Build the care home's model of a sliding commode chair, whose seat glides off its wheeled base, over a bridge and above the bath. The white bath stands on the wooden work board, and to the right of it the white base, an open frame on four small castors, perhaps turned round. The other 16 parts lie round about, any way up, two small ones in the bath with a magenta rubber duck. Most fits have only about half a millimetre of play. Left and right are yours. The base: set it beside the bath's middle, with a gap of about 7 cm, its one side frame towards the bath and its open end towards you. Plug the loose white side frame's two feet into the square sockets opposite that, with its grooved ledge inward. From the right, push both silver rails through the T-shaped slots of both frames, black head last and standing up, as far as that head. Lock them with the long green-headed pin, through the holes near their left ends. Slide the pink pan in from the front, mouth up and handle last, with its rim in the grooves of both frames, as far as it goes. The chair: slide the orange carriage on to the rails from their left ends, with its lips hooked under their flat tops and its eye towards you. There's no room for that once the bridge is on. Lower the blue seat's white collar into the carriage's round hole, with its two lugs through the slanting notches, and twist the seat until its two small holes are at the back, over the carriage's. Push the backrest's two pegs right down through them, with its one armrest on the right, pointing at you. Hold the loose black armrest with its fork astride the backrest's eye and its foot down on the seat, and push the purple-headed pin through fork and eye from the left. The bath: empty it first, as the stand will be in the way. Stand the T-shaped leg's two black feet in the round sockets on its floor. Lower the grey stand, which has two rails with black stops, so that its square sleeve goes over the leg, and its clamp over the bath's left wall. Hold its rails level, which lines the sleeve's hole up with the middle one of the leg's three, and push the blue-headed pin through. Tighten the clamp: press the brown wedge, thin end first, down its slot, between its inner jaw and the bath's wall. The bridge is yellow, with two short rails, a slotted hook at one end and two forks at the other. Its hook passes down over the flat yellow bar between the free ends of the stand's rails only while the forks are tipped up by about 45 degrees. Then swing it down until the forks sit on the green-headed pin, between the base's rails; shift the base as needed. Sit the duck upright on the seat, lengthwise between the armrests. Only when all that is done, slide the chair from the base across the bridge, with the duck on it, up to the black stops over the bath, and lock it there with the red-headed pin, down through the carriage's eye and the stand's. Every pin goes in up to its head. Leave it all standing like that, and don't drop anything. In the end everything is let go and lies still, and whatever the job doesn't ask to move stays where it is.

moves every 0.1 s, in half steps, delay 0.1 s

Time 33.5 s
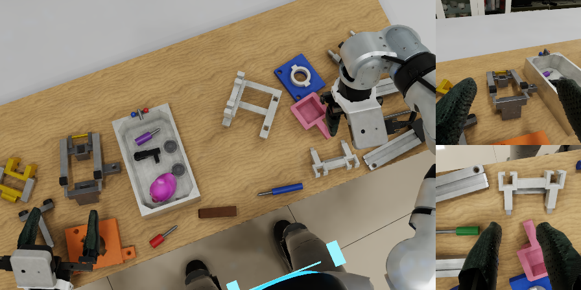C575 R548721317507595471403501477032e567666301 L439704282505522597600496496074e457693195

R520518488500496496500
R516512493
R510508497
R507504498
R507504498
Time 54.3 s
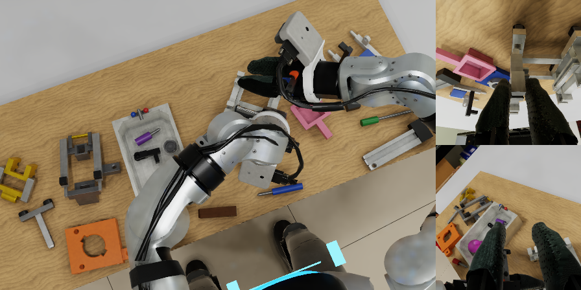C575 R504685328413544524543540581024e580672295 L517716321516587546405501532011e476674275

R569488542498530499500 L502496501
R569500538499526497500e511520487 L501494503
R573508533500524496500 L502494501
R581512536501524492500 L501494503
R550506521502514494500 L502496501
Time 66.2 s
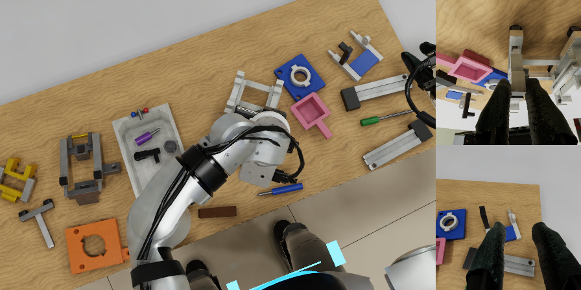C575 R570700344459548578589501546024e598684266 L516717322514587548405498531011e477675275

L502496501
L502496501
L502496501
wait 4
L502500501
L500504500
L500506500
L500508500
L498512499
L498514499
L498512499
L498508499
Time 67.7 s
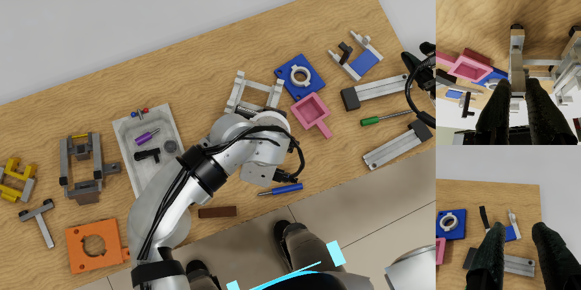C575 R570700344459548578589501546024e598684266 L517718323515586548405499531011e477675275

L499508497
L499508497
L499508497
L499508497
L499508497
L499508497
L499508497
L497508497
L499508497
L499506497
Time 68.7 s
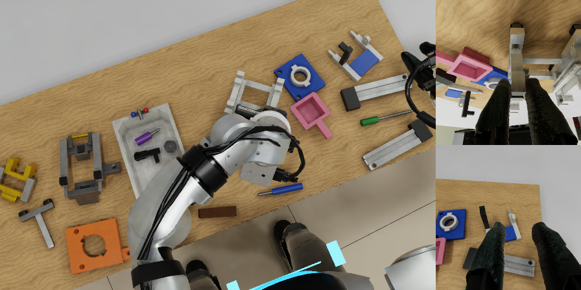C575 R570700344459548578589501546024e598684266 L517718323515586549405499531011e477675275

L497506497
L499504497
L499502497
L500502500
hold
L501502498
L503502497
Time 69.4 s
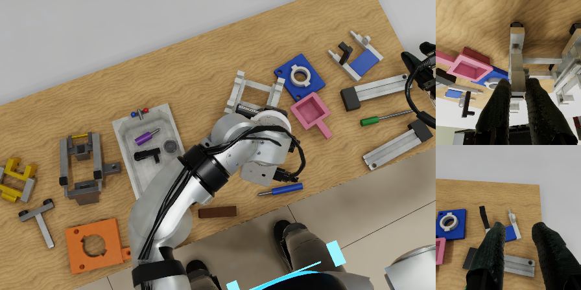C575 R570700344459548578589501546024e598684266 L517718323514586549405498531011e477675275

L502502494
L500502494
L501502492
L499502491
L497502492
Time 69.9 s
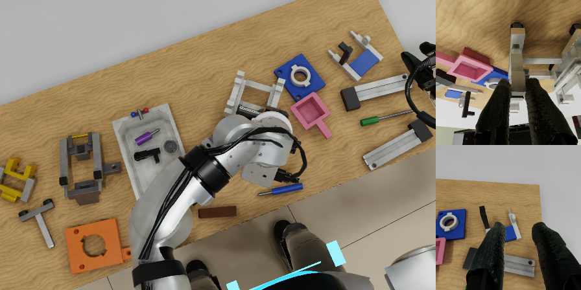C575 R570700344459548578589501546024e598684266 L517718323513586549405497531011e477675275

L496502494
L494502498
L495498502
L496498505
L495498507
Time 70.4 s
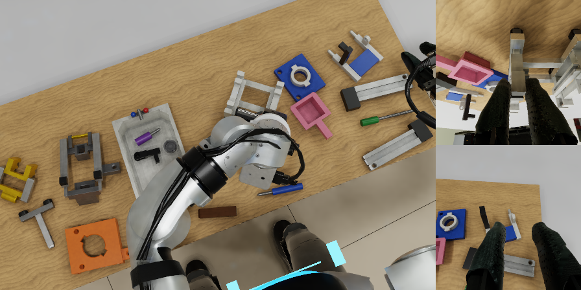C575 R570700344459548578589501546024e598684266 L517719322514587548405498531011e476676275

L497496507
L502494507
L504494506
L504492506
L503490503
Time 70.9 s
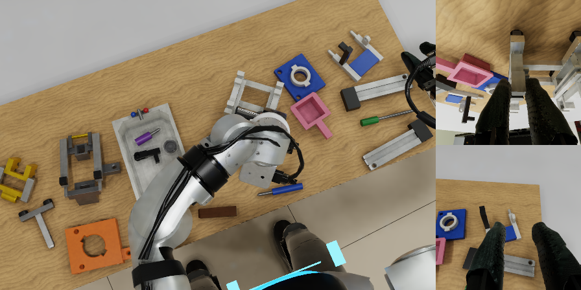C575 R570700344459548578589501546024e598684266 L517720322514587547405499531011e477676275

L502490501
L502490501
L502490501
L499494502
L499496502
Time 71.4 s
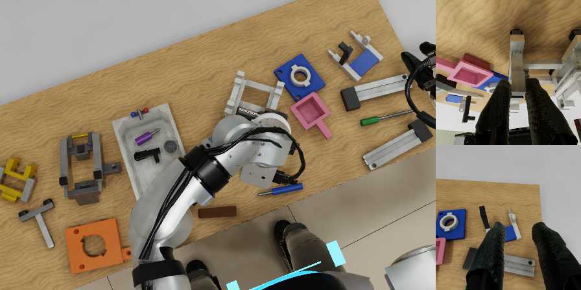C575 R570700344459548578589501546024e598684266 L517719322513587548405497532011e477676275

L499498502
hold
hold
L499496502
L499496502
L499496502
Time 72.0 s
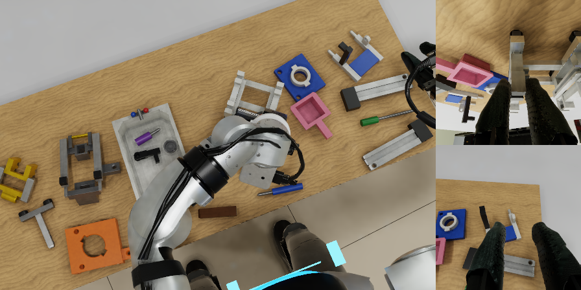C575 R570700344459548578589501546024e598684266 L517720322514587548405498531011e477676275

L499496502
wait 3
L499500502
L499504502
L499506502
L498508499
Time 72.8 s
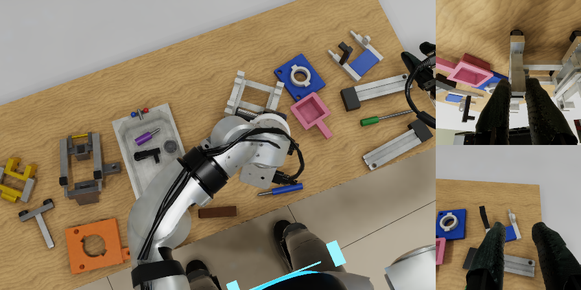C575 R570700344459548578589501546024e598684266 L517720322514587548405498531011e477676275

L498506499
hold
hold
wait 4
L500502500500498500515
L500502500500498500515
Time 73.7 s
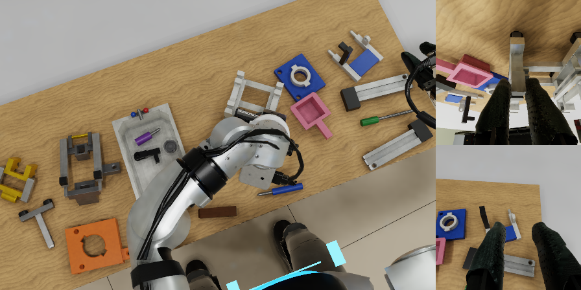C575 R570700344459548578589501546024e598684266 L517720322515586548405499531012e476677275

L500502500500500500512
hold
hold
hold
hold
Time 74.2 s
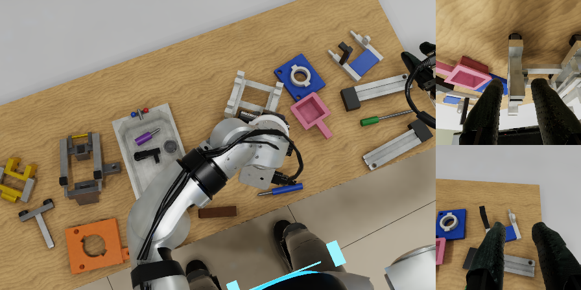C575 R570700344459548578589501546024e598684266 L516721322514587548405498531025e476677275

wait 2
L500486496
L497476490
L499468485
L500466483
L502476490
L502488494
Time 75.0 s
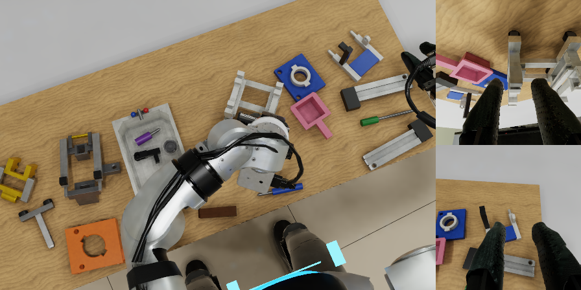C575 R570700344459548578589501546024e598684266 L516717320514587548405498531025e475676275

L500494500
L500494500
L500496500
L502496501
L502496501
L499496502
L500496500
L502496501
L500496500
L499496502
L502496501
R491500490497498497526 L501496503
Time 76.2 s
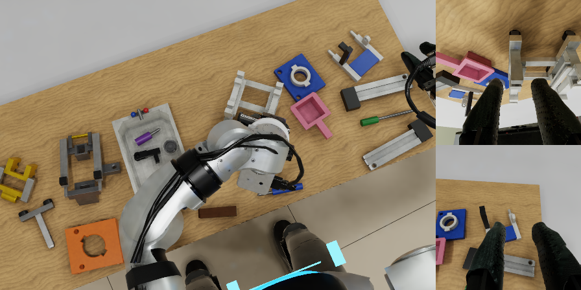C575 R570700344459548578589501546024e598684267 L516716319514587548405498532025e474676274

R481502482496494494526 L499496502
R478506481488484487514
R481506484482476480500 L500496500
R484514485477472476500 L499496502
R491520486474474479500 L501496503
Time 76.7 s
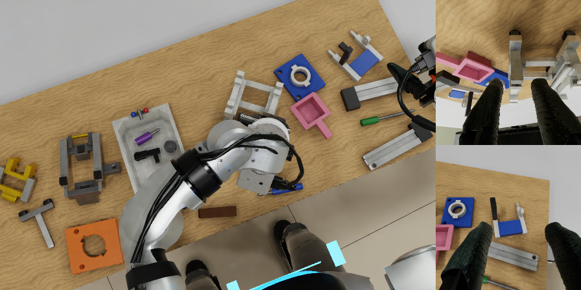C575 R566700341456558569583495556050e599679269 L516716319514587548405498532025e474676274

R492520486474474479500 L502496501
R494518487476472480500 L499496502
R498522484476472480500 L499496502
R498522484477470482500 L502496501
R500522483479470483500 L499496502
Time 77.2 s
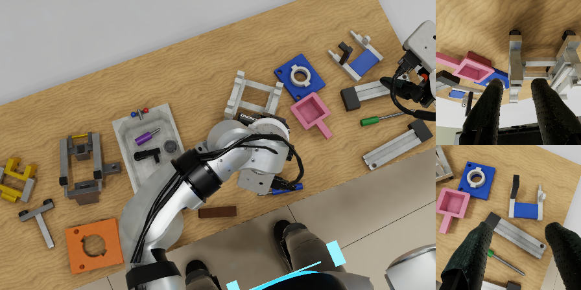C575 R563703337454576546566495575050e597667275 L516716319514587548405498532025e474676274

R504524484479470483500 L499496502
R509528482479468483500 L502496501
R514530480479466483500 L499496502
R522536476479466481500 L499496502
R523532479481464482500 L502496501
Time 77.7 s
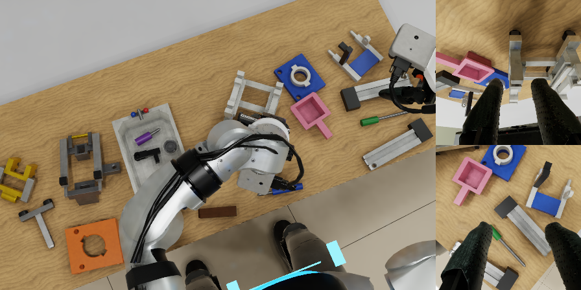C575 R562707333453586522543500590050e594662280 L516716319514587548405498532025e474676274

R526532478485464483500 L499496502
R528530479487462484500 L499496502
R530528479490460487500 L502496501
R530524484494458489500 L499496502
R534524483497458490500 L499496502
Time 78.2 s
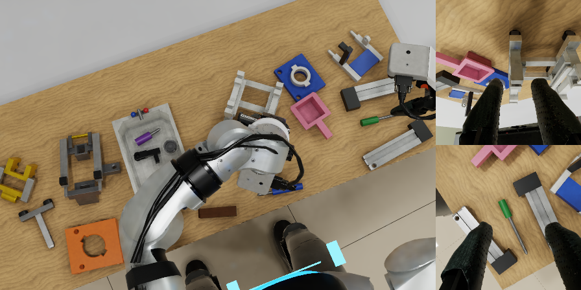C575 R567713328459591499514507599050e592666283 L516716319514587548405498532025e474676274

R534520485501458492500 L502496501
R534520485504456491500 L499496502
R536522484504456491500 L499496502
R536522484505458491500e497496503 L502496501
R538522485507458492500e499494502 L499496502
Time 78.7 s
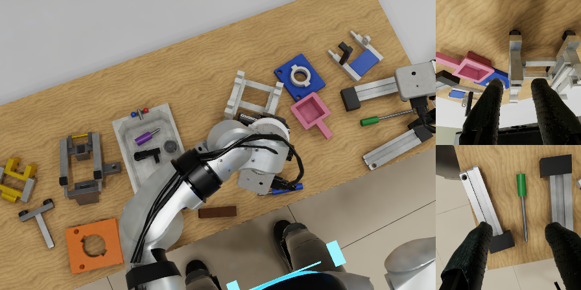C575 R574718324468594488481507598050e592668284 L516716319514587548405498532025e474676274

R534520485509460493500 L499496502
R528518489509464493500 L502496501
R524514494507474492500 L499496502
R520512497504486495500 L499496502
R517514496503494499500 L502496501
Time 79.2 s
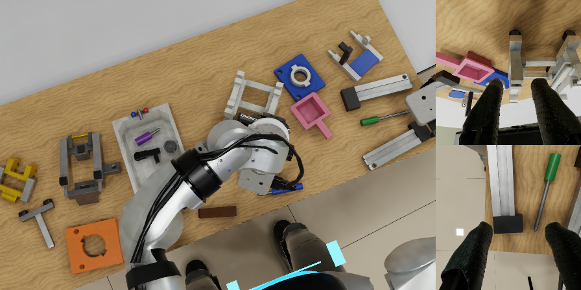C575 R581722321477596485456504590050e592668284 L516716319514587548405498532025e474676274

R515514495503496499500 L499496502
R514514497 L499496502
R513512499501498498500 L502496501
R513512499e496494505 L499496502
R511508498e496490505 L499496502
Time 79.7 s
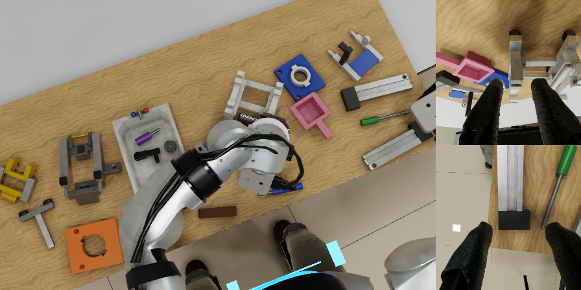C575 R583724320479597485452503588050e592669284 L516716319514587548405498532025e474676274

R505504498 L502496501
R505502498 L499496502
R503498503 L499496502
R500496504 L502496501
R502496505 L499496502
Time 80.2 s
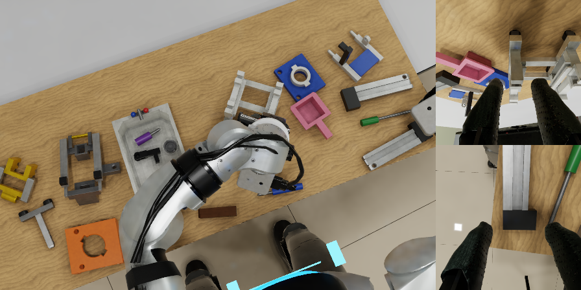C575 R584725319480597484451504587050e592668284 L516716319514587548405498532025e474676274

R502496505 L499496502
R500498504 L502496501
R500498504 L499496502
R500498504 L499496502
R500498504 L502496501
R500498504 L499496502
R500498504 L499496502
R502510507502502501500 L502496501
R501522509 L499496502
R505522508503500499500 L499496502
R504518506 L501496503
R503516503 L499496502
R499516502 L499496502
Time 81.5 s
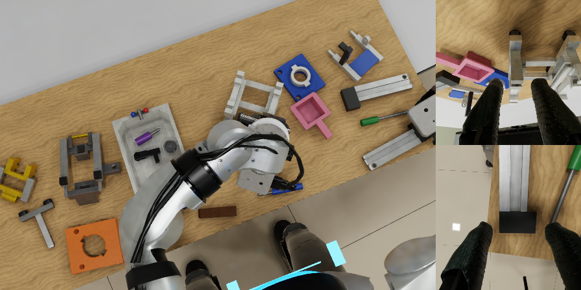C575 R584729320479597485451503587050e591671285 L516716319514587548405498532025e474676274

R499516502 L499496502
R502514501 L499496502
R503514499 L499496502
R503512499 L499496502
R503514499 L499496502
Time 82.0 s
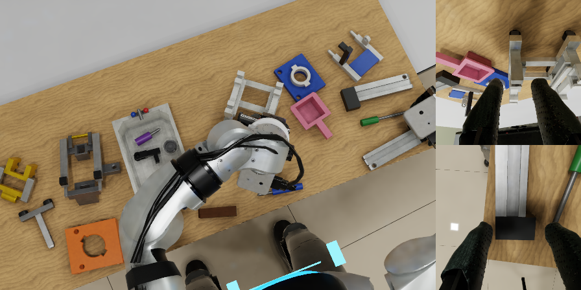C575 R583732320479597486450502587050e590672286 L516716319514587548405498532025e474675274

R501514498 L499496502
R501510498
R504506500
R503504499
R503504499
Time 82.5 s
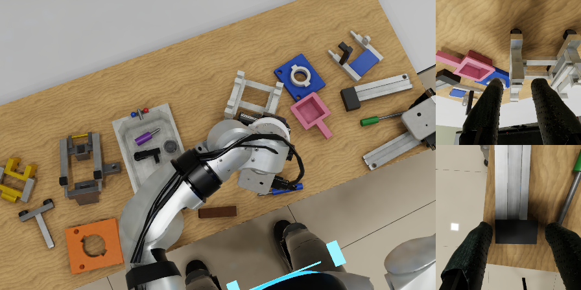C575 R583733320479597486451502587050e590673286 L516716319515586548405499532025e474675274

hold
R504502501
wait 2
R502502501500502500460
R502502501500502500460
R502500501500502500463
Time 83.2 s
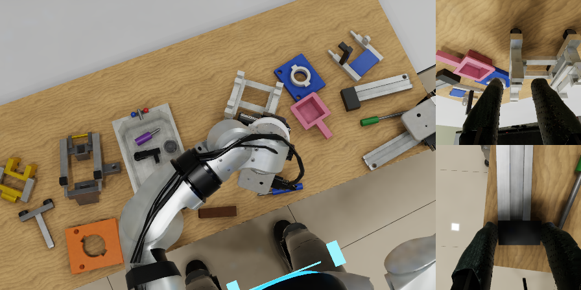C575 R583734320479597485451503587039e590673286 L516716319515586548405499532025e474675274

R502500501500502500463
R502500501500502500463
hold
hold
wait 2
R493480502 L492486493498498495525
